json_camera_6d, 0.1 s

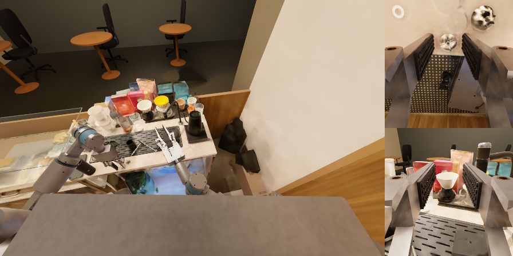R -174 2 702, -49 -68 54, 87 -38 31, 34. L -435 236 790, 0 62 78, 97 -19 16, 35. Base. Camera 781, 0 -62 -78
{"right": {"position": [-0.174, 0.002, 0.702], "rotation": [0.005, -0.624, -0.782, 0.870, -0.383, 0.311], "gripper": 0.034}, "left": {"position": [-0.435, 0.236, 0.790], "rotation": [-0.247, -0.761, 0.600, 0.969, -0.191, 0.156], "gripper": 0.035}, "base": [0.000, 0.000, 0.000]}

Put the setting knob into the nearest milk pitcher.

{"right": {"position": [-0.174, 0.003, 0.702], "rotation": [0.004, -0.625, -0.781, 0.870, -0.383, 0.311], "gripper": 0.035}, "left": {"position": [-0.435, 0.236, 0.790], "rotation": [-0.251, -0.760, 0.599, 0.968, -0.194, 0.159], "gripper": 0.036}, "base": [0.000, 0.000, 0.000]}
